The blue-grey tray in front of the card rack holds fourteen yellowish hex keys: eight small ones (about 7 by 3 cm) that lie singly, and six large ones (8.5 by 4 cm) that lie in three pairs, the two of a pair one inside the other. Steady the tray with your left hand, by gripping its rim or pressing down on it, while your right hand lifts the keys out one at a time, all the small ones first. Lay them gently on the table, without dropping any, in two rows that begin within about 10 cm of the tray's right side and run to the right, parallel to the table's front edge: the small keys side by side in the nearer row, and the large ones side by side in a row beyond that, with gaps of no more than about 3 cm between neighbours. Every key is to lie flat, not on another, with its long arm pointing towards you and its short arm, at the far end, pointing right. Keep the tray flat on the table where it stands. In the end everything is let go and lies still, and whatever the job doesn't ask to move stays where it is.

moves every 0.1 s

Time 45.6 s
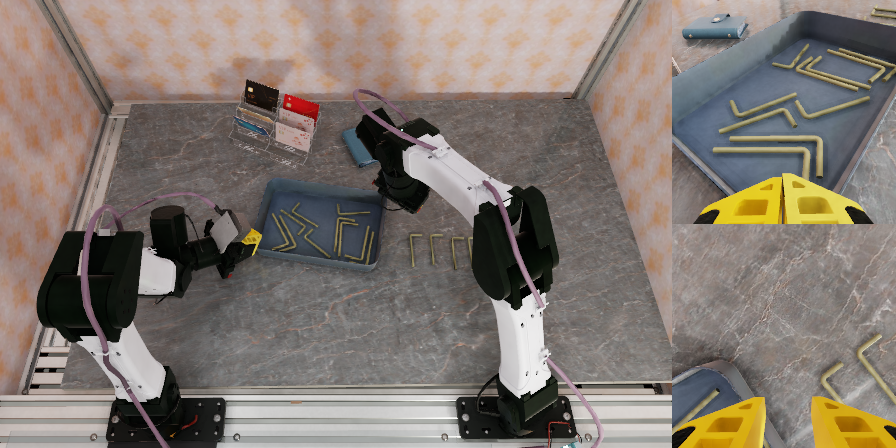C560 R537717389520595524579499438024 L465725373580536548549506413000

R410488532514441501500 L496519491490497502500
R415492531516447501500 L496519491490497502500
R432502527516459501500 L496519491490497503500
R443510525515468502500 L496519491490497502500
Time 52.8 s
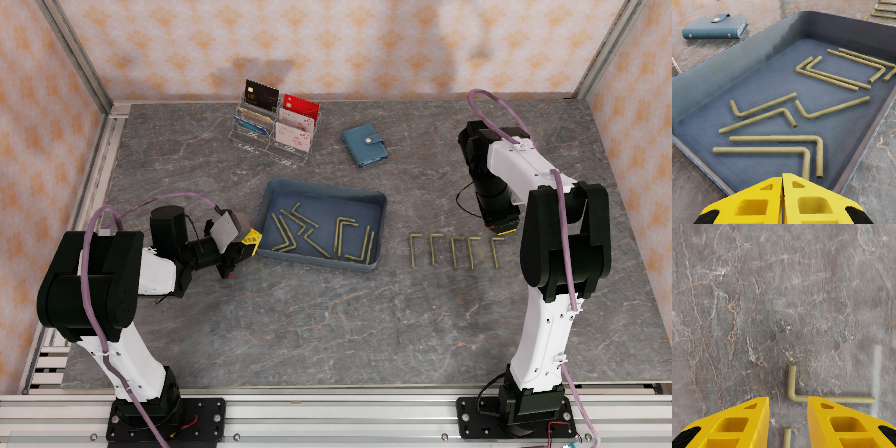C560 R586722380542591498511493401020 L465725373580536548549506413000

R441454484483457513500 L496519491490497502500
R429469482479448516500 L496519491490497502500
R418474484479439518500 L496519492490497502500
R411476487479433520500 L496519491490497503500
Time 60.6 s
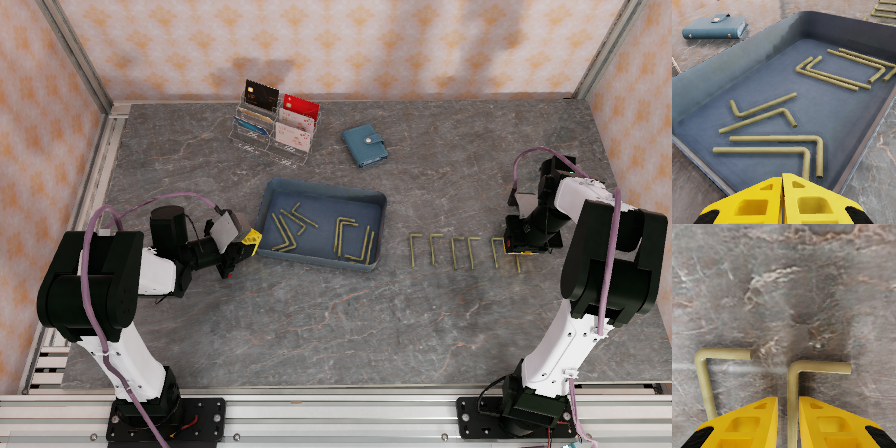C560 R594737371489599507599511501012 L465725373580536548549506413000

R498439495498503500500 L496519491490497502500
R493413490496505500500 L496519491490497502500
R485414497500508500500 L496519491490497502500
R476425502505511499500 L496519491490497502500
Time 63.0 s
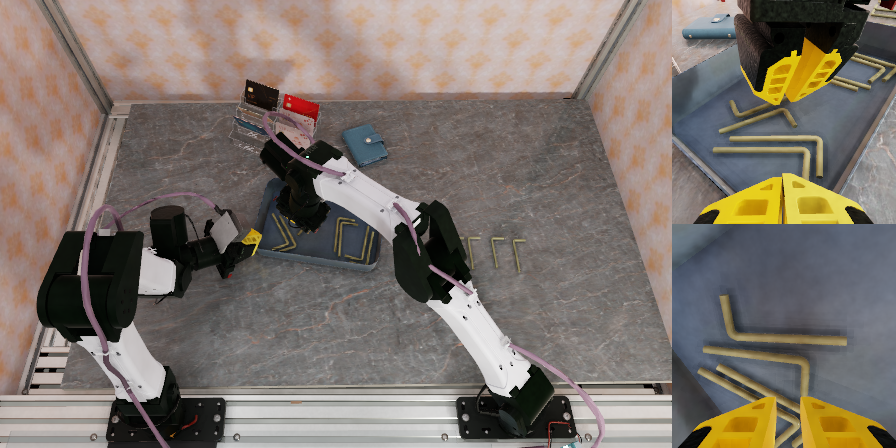C560 R482730384484598514578521442012 L465725373580536548549506413000

R497490503503502500500 L496519491490497502500
R498490502503502500500 L496519492490497503500
R498492500502501501500 L496519492490497503500
R498495497500500502500 L496519492490497502500
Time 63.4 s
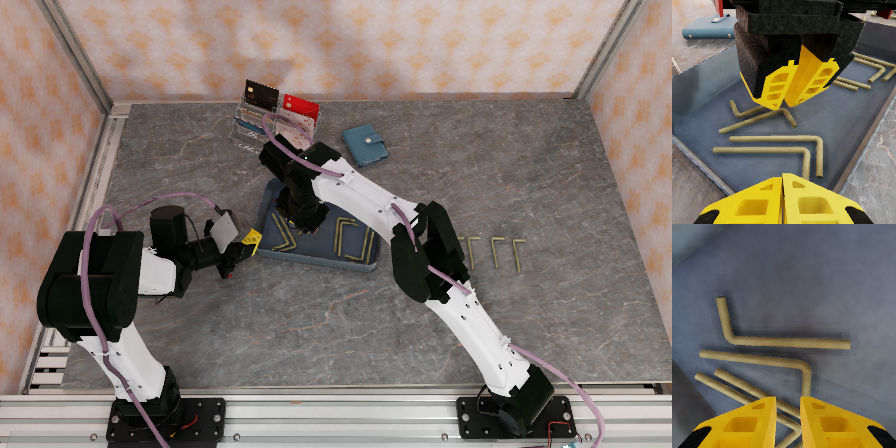C560 R482732384485598513578520441012 L465725373580536548549506413000

R498495496 L496519491490497502500
R497490498 L496519491490497502500
R495484501502500503500 L496519491490497502500
R495483501502500503500 L496519492490497503500
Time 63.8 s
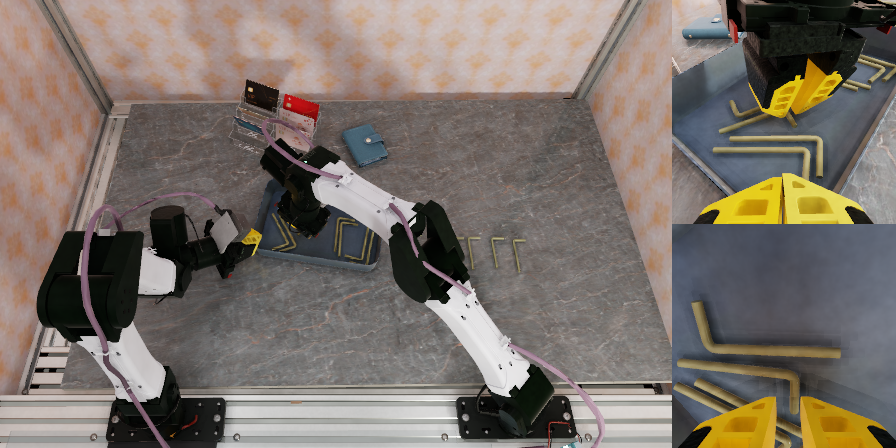C560 R483734383486598512578519441012 L465725373580536548549506413000

R495483500502500503500 L496519492490497503500
R495483500502500503500 L496519491490497502500
R495483500502500503500 L496519491490497502500
R495483500502500503500 L496519491490497502500
R495483500502500503500 L496519492490497503500
R495484500502500503500 L496519491490497503500
R496484501502500503500 L496519491490497502500
R497484501502500503500 L496519491490497502500
R497484502502500503500 L496519491490497502500
R497484502502500503500 L496519491490497502500
R497484502502500503500 L496519491490497502500
R498484503502501503500 L496519492490497503500
R498484503502501502500 L496519492490497503500
R498485503502500502500 L496519491490497502500
R498484503502500503500 L496519491490497502500
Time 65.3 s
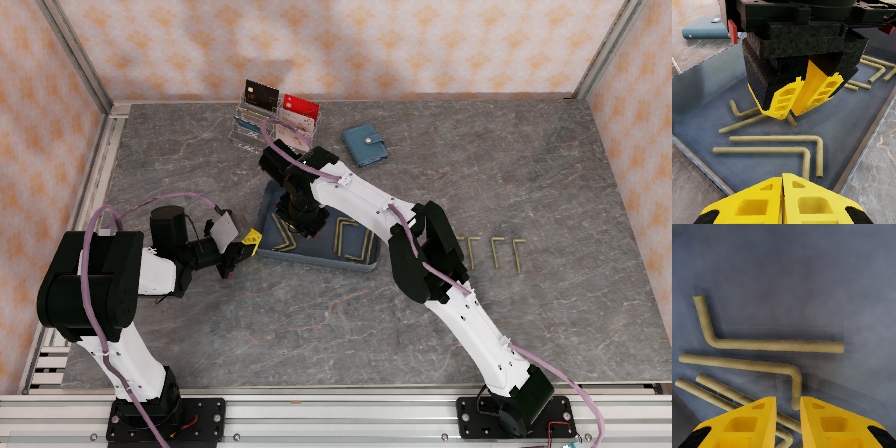C560 R482734382486598512579519441012 L465725373580536548549506413000

R497485503502500503500 L496519491490497502500
R498485503502500502500 L496519491490497502500
R498485502 L496519492490497503500
R498485502 L496519492490497503500
R498486503502500503500 L496519491490497502500
R498486502502500502500 L496519491490497502500
R498487502 L496519491490497502500
R498489500 L496519492490497503500
R497492498500501501500 L496519492490497503500
R497498496 L496519491490497502500
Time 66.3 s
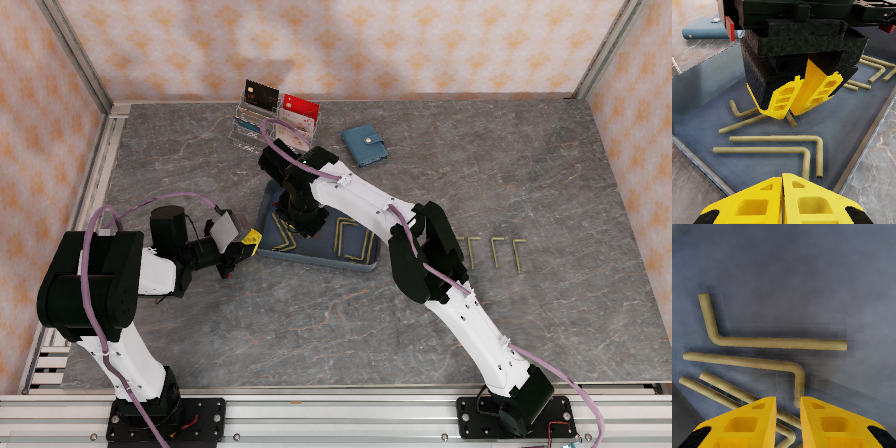C560 R482734382485598513578519441012 L465725373580536548549506413000

R497504495499501500500 L496519491490497502500
R499510495498501498500 L496519491490497502500
R502516496497501497500 L496519491490497502500
R503521496496501496500 L496519492490497503500
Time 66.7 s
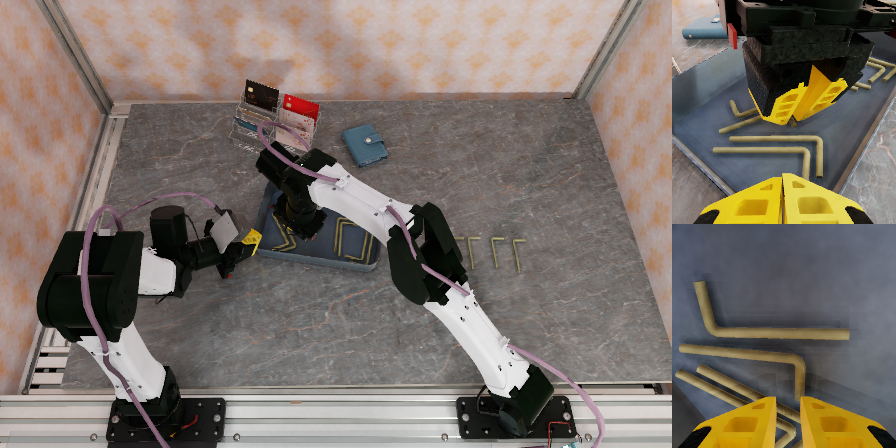C560 R481734381485598512578519441012 L465725373580536548549506413000

R505527496495501496500 L496519492490497503500
R505528497495500495500 L496519491490497502500
R506526498496500496500 L496519491490497502500
R506525498496500496500 L496519491490497502500
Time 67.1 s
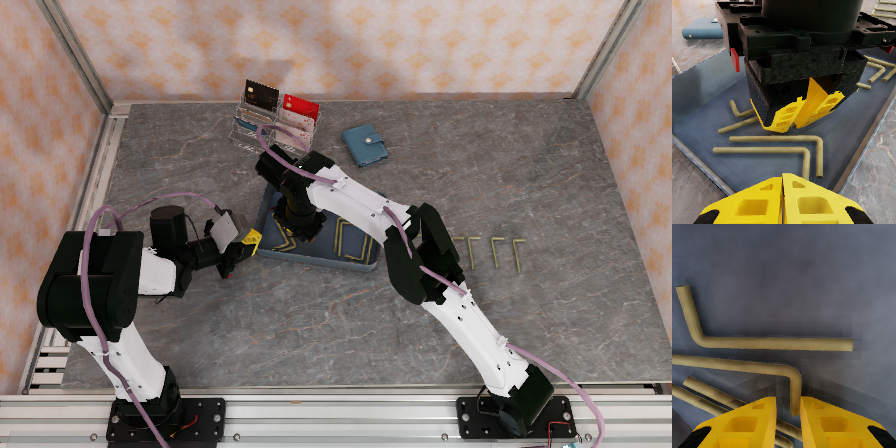C560 R481737381486598511578518440012 L465725373580536548549506413000

R507525496496500496500 L496519492490497502500
R507525496496500495500 L496519492490497502500
R508525495495500495500 L496519491490497503500
R508525495495500495500 L496519492490497503500
R507525496495500495500 L496519492490497502500
R507525496496500496500 L496519491490497502500
R507525497496500496500 L496519491490497502500
R507525496496500496500 L496519492490497502500
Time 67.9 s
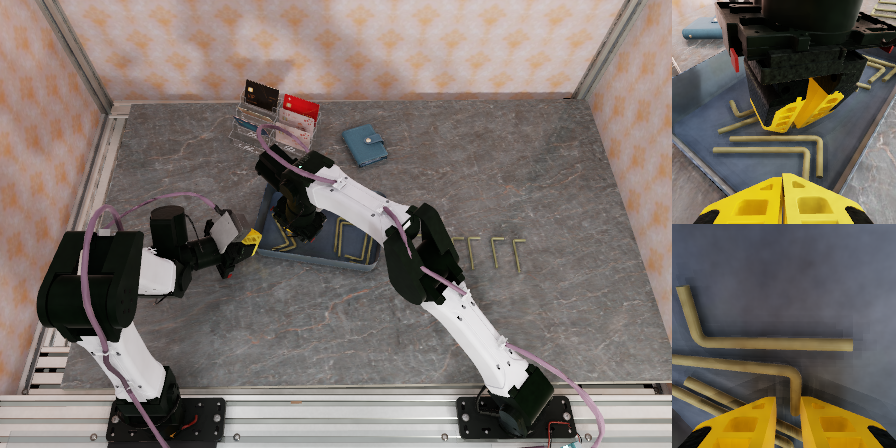C560 R481737381486598511578518440013 L465725373580536548549506413000

R508525495495500495500 L496519492490497503500
R508525495495500495500 L496519491490497503500
R508525495496500495500 L496519492490497502500
R507525496496500496500 L496519491490497502500
R507526496496500496487 L496519491490497502500
R508527495495500495487 L496519491490497502500
R504503498499500499500 L496519491490497503500
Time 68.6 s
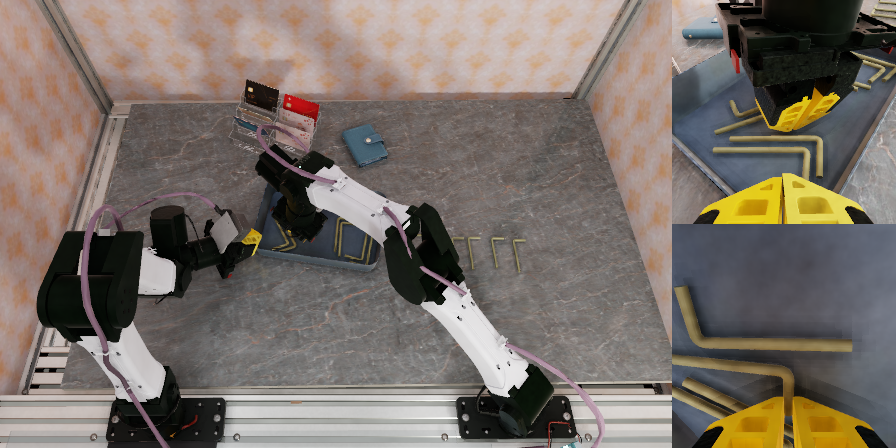C560 R481737381486598511578518440004 L465725373580536548549506413000

R500479499502500502500 L496519491490497503500
R503451498504496504500 L496519491490497502500
R506423497506493506497 L496519491490497502500
R513417499507486508497 L496519491490497502500
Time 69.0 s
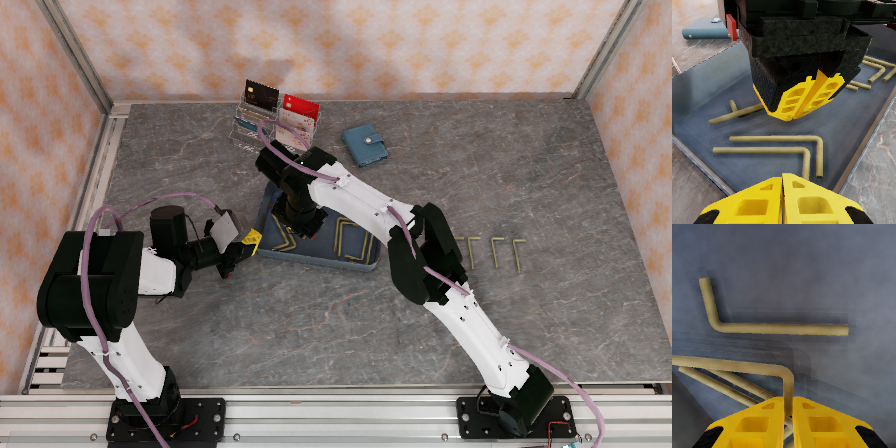C560 R481730381484598513580521443004 L465725373580536548549506413000

R520422501508480509497 L496519492490497503500
R538447500506470506497 L496519491490497502500
R556474500503463502497 L496519491490497502500
R574491499502455499497 L496519491490497502500
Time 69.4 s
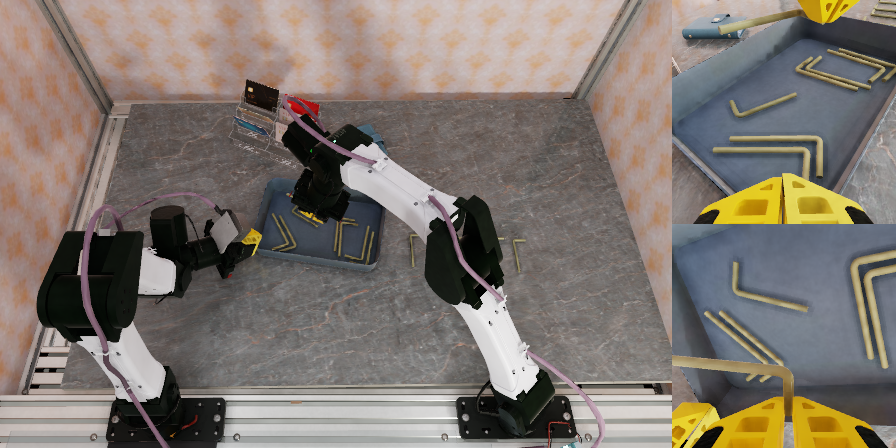C560 R493716379478597509591524465004 L465725373580536548549506413000

R582493499502449499497 L496519492490497503500
R589487496503443501497 L496519491490497503500
R592481494503440502497 L496519491490497502500
R597481490502438502497 L496519491490497502500
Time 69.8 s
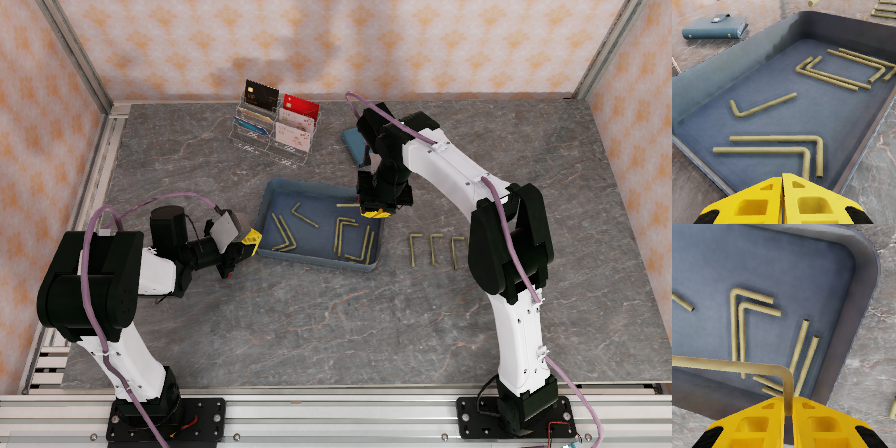C560 R519717381478598499597522503004 L465725373580536548549506413000

R600484486501436500497 L496519491490497502500
R602487483499435500497 L496519492490497502500
R602488481498435499497 L496519491490497502500
R603488482499435499497 L496519491490497502500
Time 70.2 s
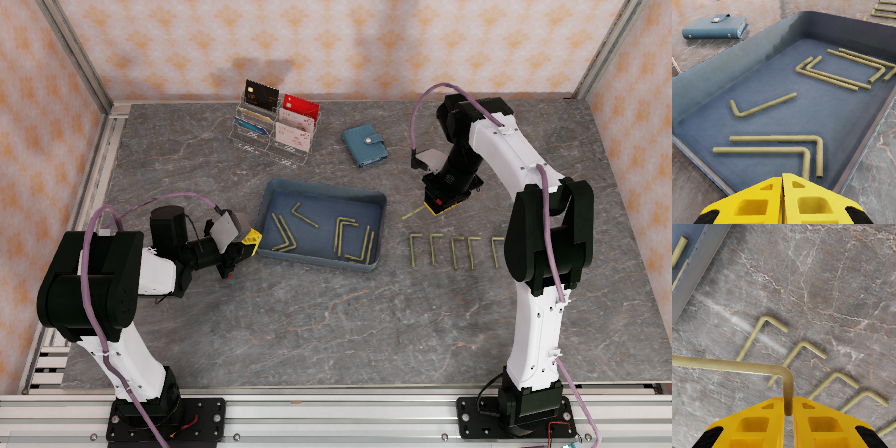C560 R555716381483598488578521558004 L465725373580536548549506413000

R604488482499436498497 L496519492490497503500
R600488484499438498497 L496519492490497503500
R597488486499441498497 L496519492490497502500
R588490491500447498497 L496519491490497502500
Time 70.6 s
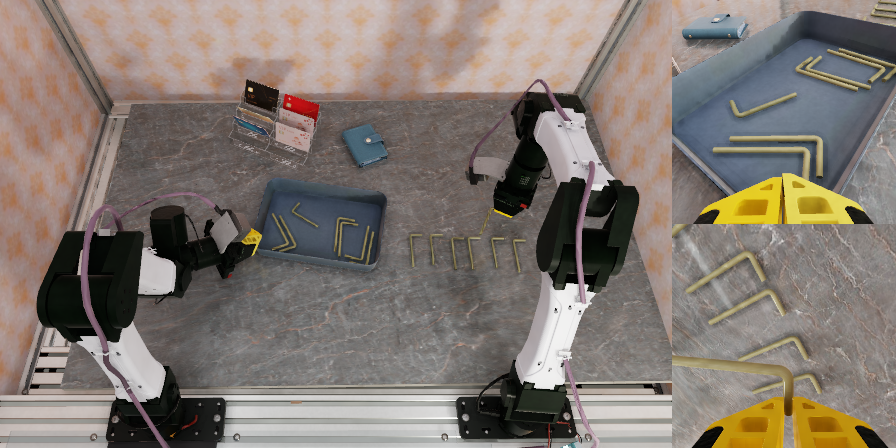C560 R584714380491598484545518587004 L465725373580536548549506413000

R581495493499453498497 L496519491490497502500
R565511495498462498497 L496519492490497503500
R553525497497470498497 L496519492490497503500
R537538497497478498497 L496519491490497502500
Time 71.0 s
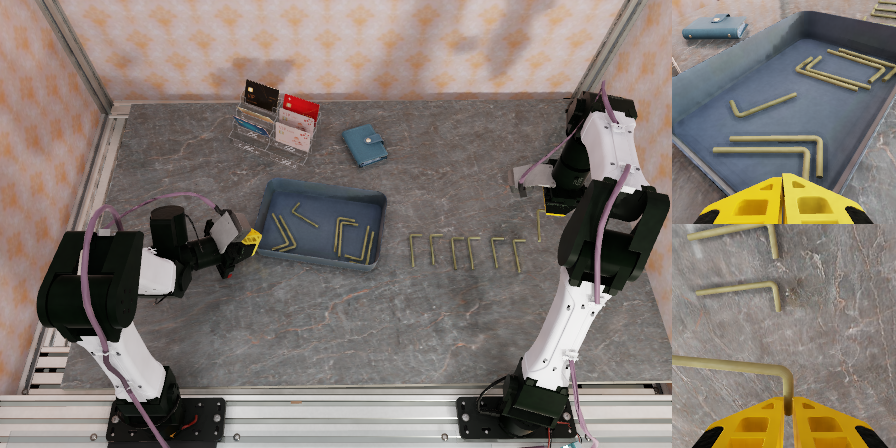C560 R607714380499599487513513598004 L465725373580536548549506413000

R527547496497485499497 L496519491490497502500
R516547494495491500497 L496519491490497502500
R512543494496495500497 L496519491490497502500
R509536494496497500497 L496519492490497503500
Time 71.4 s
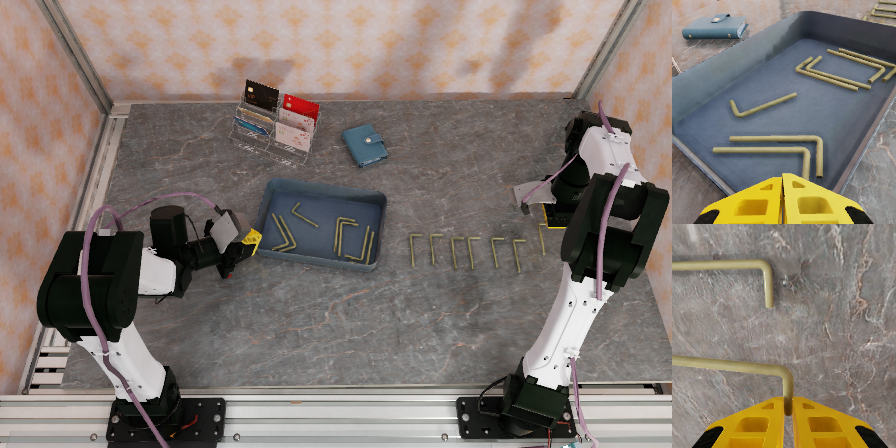C560 R611726380501599486502514599004 L465725373580536548549506413000

R506531492496498500497 L496519492490497502500
R506526492496499500497 L496519491490497502500
R505523491495499500497 L496519491490497502500
R505521490495499500497 L496519492490497503500
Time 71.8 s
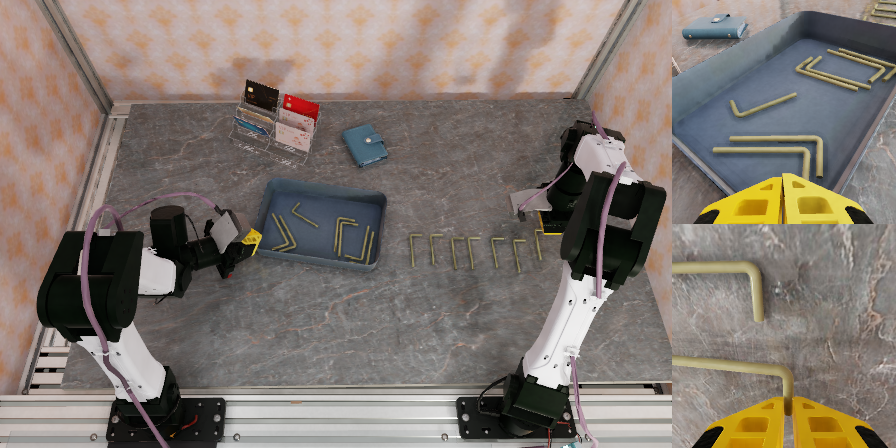C560 R612733381501599487501513599004 L465725373580536548549506413000

R505521490495499500497 L496519491490497503500
R502521488493499502497 L496519491490497502500
R499521488492499503497 L496519491490497502500
R499517488492499503497 L496519491490497502500
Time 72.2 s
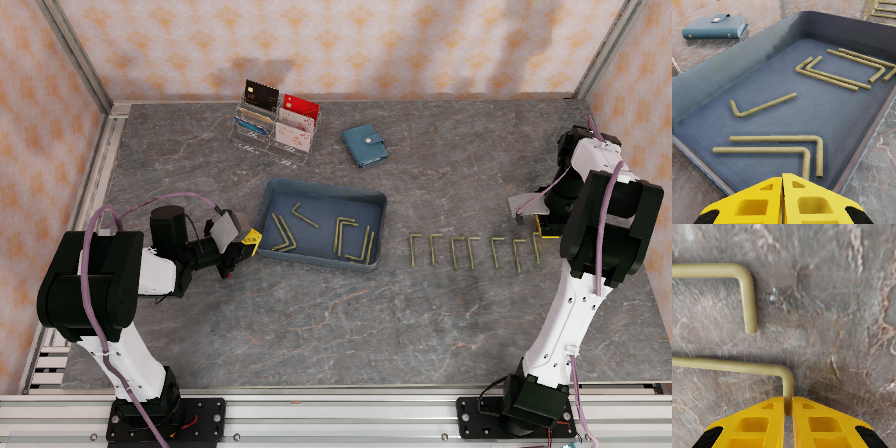C560 R612736380501599486501514599004 L465725373580536548549506413000

R500513488493499502497 L496519492490497502500
R501513488493499502497 L496519491490497502500
R501513488493499502497 L496519492490497503500
R501513488493499502497 L496519492490497503500
R501513488493499502497 L496519491490497502500
R501513488493499502497 L496519491490497502500
R501512489493499502497 L496519491490497502500
R501512489493500501497 L496519491490497502500
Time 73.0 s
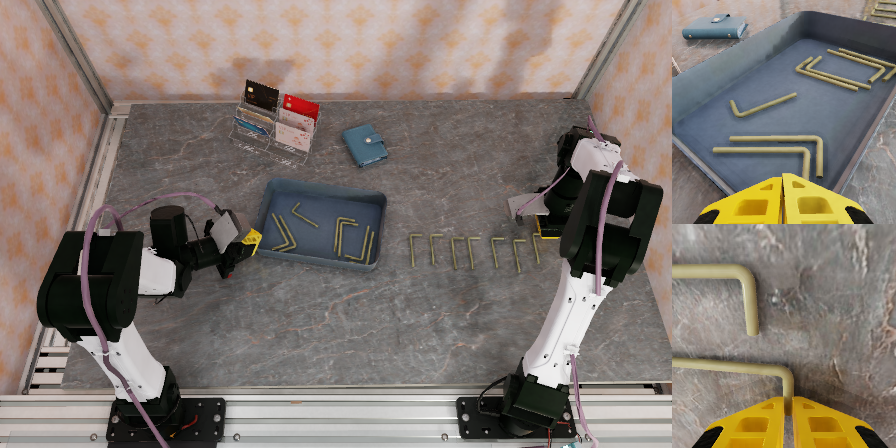C560 R612737380500599485500515599004 L465725373580536548549506413000

R501512489494500501497 L496519491490497503500
R501511489494500501497 L496519492490497503500
R501511489494500501497 L496519492490497502500
R500504495497500501514 L496519491490497502500
R499497500500500500506 L496519491490497502500
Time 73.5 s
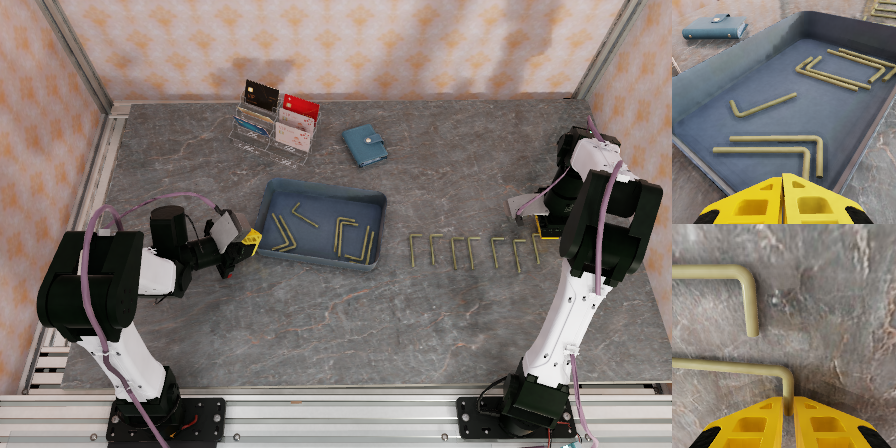C560 R612737380500599484500516599009 L465725373580536548549506413000

R499487500501500500508 L496519491490497503500
R500478503 L496519492490497503500
R495449494498502501513 L496519491490497502500
R490420488496504502511 L496519491490497502500
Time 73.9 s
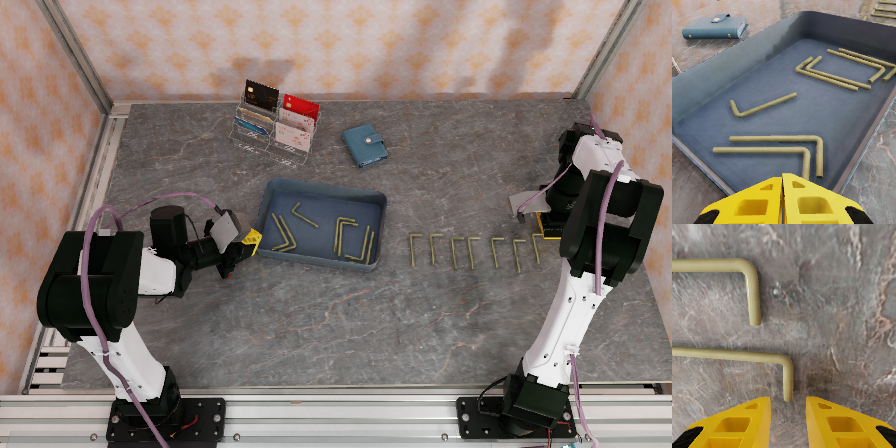C560 R612735380501599484500516599018 L465725373580536548549506413000

R481420492499506502506 L496519491490497502500
R472431495503508502500 L496519491490497502500
R453455496504511503500 L496519492490497503500
R442472499505514505500 L496519492490497503500
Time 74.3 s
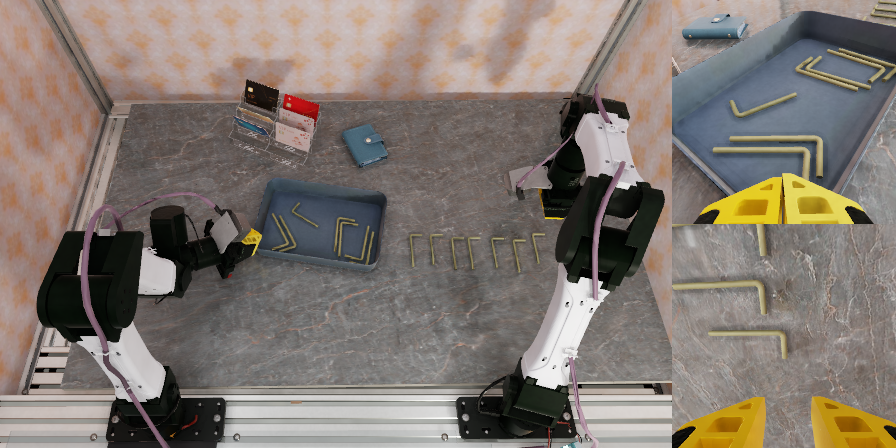C560 R605717383501599488506511599024 L465725373580536548549506413000

R427480500506517506500 L496519492490497502500
R418484499506519507500 L496519491490497502500
R411484502509521507500 L496519491490497502500
R407483505510522507500 L496519492490497502500
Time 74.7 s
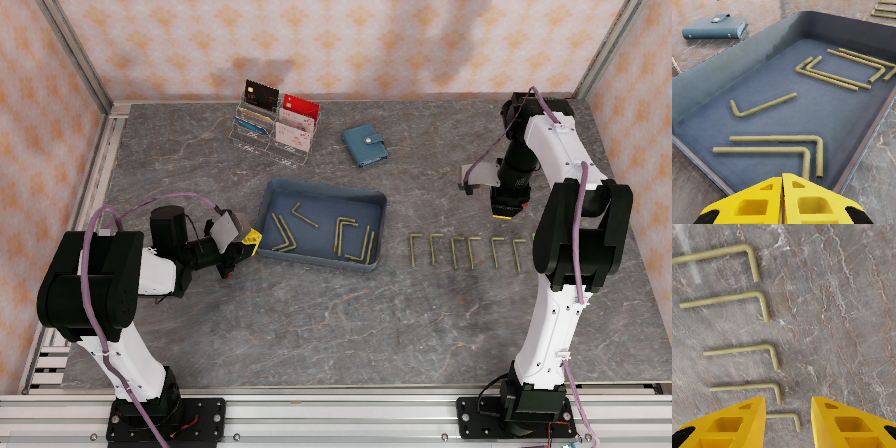C560 R579717383497600491517510598024 L465725373580536548549506413000

R405483506511523508500 L496519491490497502500
R405483508511524509500 L496519492490497503500
R405484507510524510500 L496519492490497503500
R406483508510523510500 L496519491490497502500
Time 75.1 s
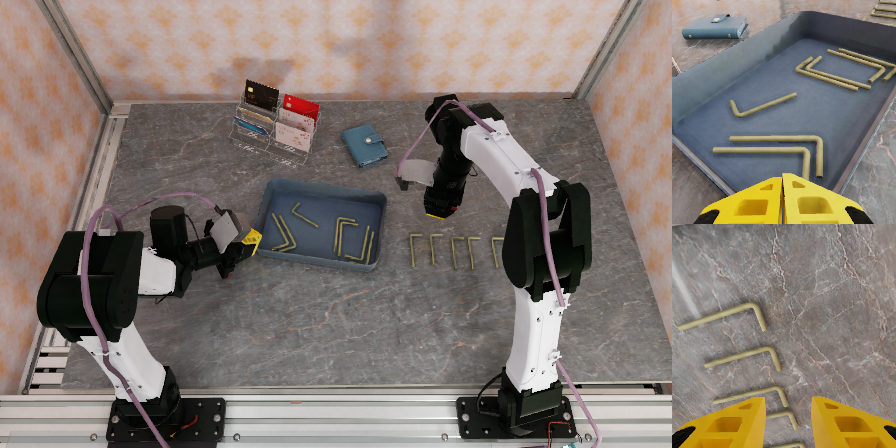C560 R548717384492600499531503595024 L465725373580536548549506413000

R405483510510523511500 L496519491490497502500
R404485514509522511500 L496519491490497502500
R406494515507521511500 L496519492490497503500
R409500514506519511500 L496519492490497503500
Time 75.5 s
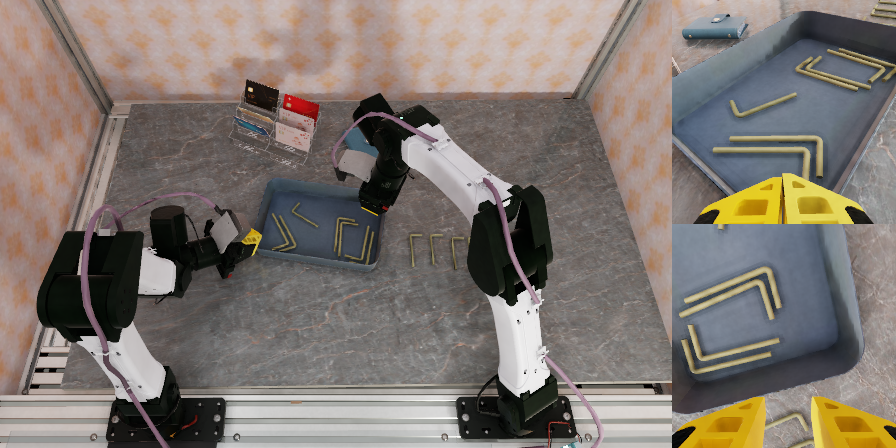C560 R517714385484598509543499590024 L465725373580536548549506413000

R418510514505517510500 L496519492490497502500
R425515515506515510500 L496519491490497502500
R440524516506512508500 L496519491490497502500
R451531514505510506500 L496519492490497502500
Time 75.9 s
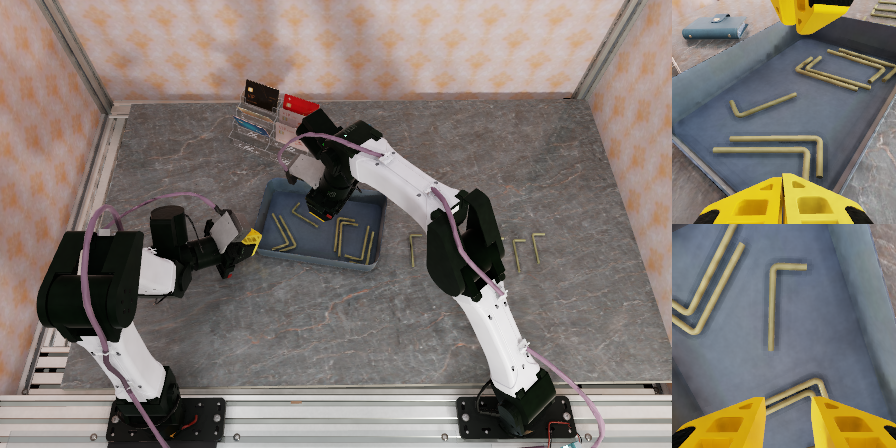C560 R494722386479597512552500586024 L465725373580536548549506413000

R466530513505507504500 L496519492490497503500
R474526514505505504500 L496519492490497503500
R483519513505504504500 L496519492490497502500
R487516512505503503500 L496519491490497502500
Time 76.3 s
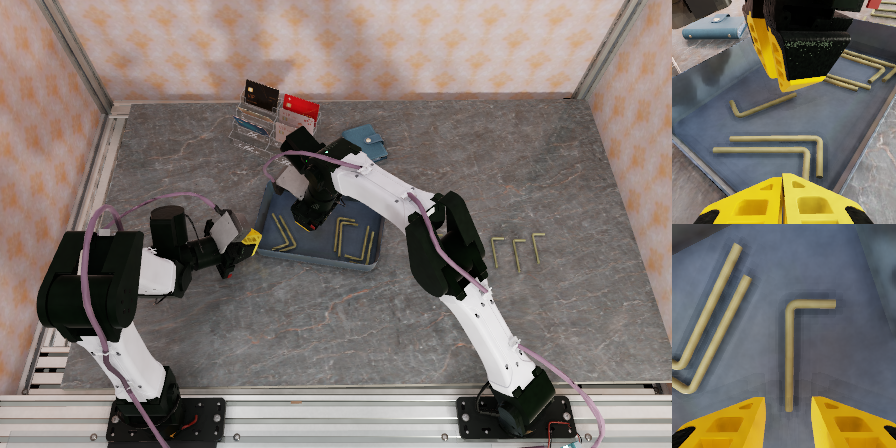C560 R488731387478597514554501584024 L465725373580536548549506413000

R492514510504503502500 L496519491490497502500
R495517506503502501500 L496519492490497502500
R497518504 L496519491490497503500
R497518503 L496519492490497503500
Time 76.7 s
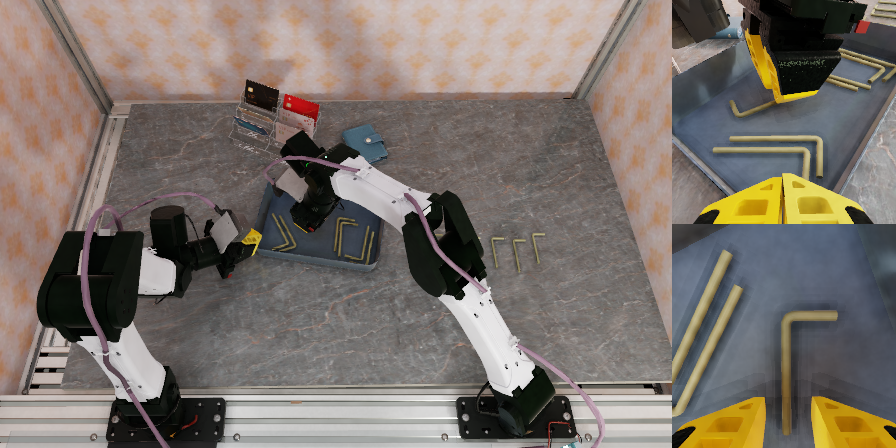C560 R487735388477596515555500584024 L465725373580536548549506413000

R496516502500501501500 L496519492490497502500
R495516500499500501500 L496519491490497502500
R496514500 L496519491490497502500
R496510501 L496519491490497503500
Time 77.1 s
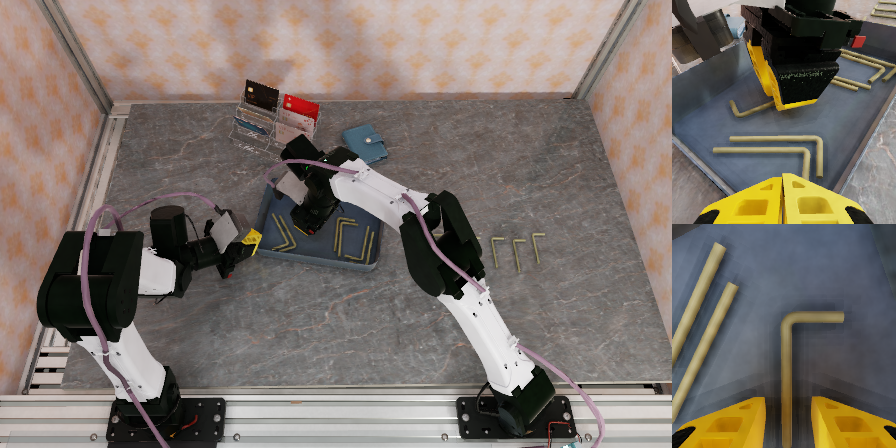C560 R487737388477596514555501584024 L465725373580536548549507413000

R496510501 L496519492490497503500
R496510501 L496519491490497502500
R496510501 L496519491490497502500
R496510501 L496519491490497502500
R496510501 L496519491490497502500
R496510501 L496519491490497503500
R496510501500500501476 L496519491490497503500
R496511501500500501476 L496519492490497502500
R497512501499500500491 L496519491490497502500
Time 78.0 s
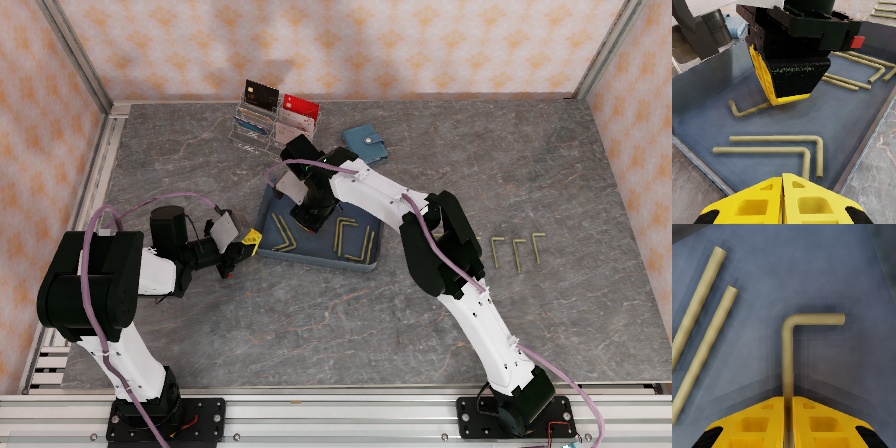C560 R487737388477596515555500584004 L465725373580536548549506413000

R497513501 L496519491490497502500
R499497500 L496519491490497503500
R500480499500500500500 L496519492490497503500
R505453494499500499496 L496519491490497502500
R509428491498501498496 L496519491490497502500
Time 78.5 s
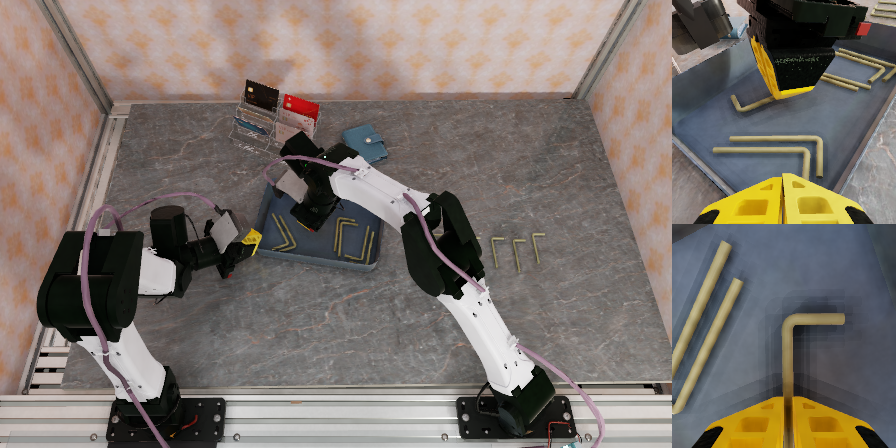C560 R487733387479597513555501584004 L465725373580536548549506413000

R508424498502502502496 L496519491490497502500
R507432504505503505496 L496519492490497502500
R522456501504507505496 L496519492490497503500
R532466501505509505496 L496519491490497503500
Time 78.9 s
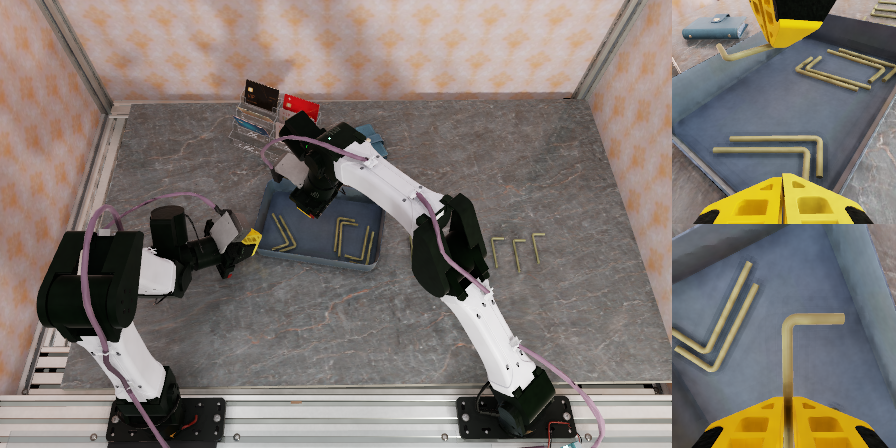C560 R490721386479597513556501583004 L465725373580536548549506413000

R551469499505513505496 L496519491490497502500
R560466504508516507496 L496519491490497502500
R571466504509519507496 L496519491490497502500
R577468502510520507496 L496519492490497502500
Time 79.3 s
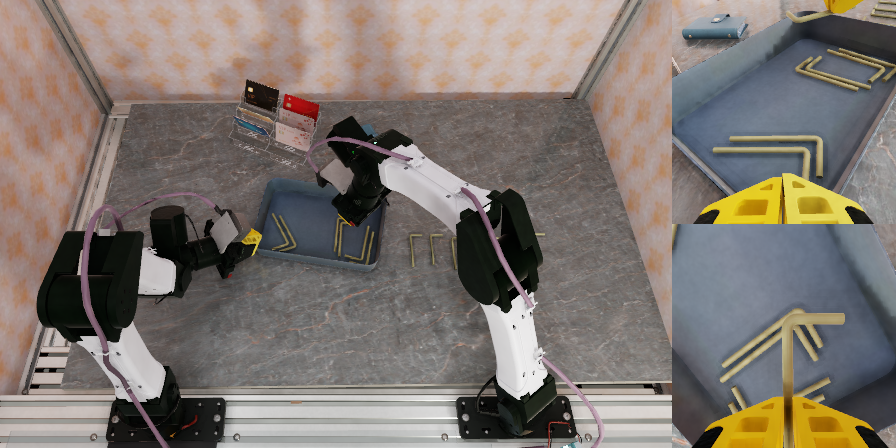C560 R513719381482598513568503573004 L465725373580536548549506413000

R582472500509521506496 L496519492490497503500
R586476497509521505496 L496519492490497503500
R588478496508520504496 L496519491490497502500
R589480494508519504496 L496519491490497502500
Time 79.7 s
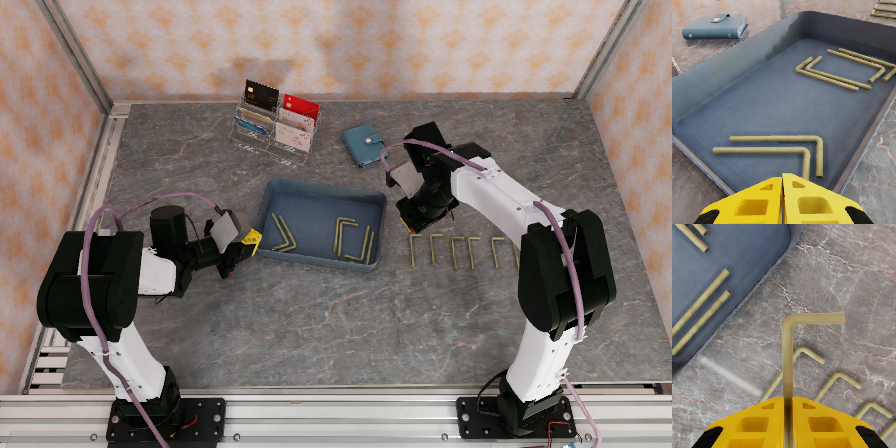C560 R544717376486597517584502555004 L465725373580536548549506413000

R588481494508518504496 L496519491490497502500
R587483492507517503496 L496519491490497503500
R586484491507516503496 L496519492490497503500
R585486490507515502496 L496519491490497502500
